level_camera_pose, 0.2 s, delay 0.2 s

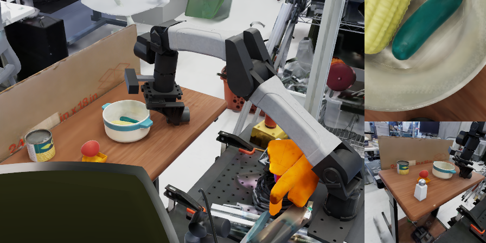R -20 667 1029, -13 99 -1, -22 -2 97, 61. Camera 687, 0 56 83, 100 0 0
R495667507487599499478498597061

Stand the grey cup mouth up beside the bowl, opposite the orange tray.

R497665506493600500478498597060
